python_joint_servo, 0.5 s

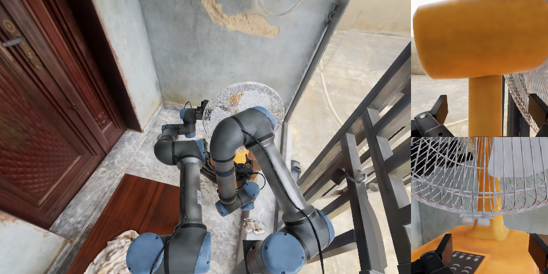R joints -60 -152 -134 -68 -63 176, 568 -179 158, 100 4 7, 4 -100 0, 82. L joints -86 -185 -27 -2 -17 29, 771 -130 298, -18 -97 16, -98 19 4, 88. Camera -103 27 1153, 63 0 -77, 0 -100 0
right.servo_j([-1.051, -2.661, -2.341, -1.190, -1.100, 3.079])
right.gripper.move(0.082)
left.servo_j([-1.501, -3.233, -0.466, -0.029, -0.291, 0.513])
left.gripper.move(0.088)

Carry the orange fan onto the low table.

right.servo_j([-1.051, -2.710, -2.321, -1.099, -1.156, 3.113])
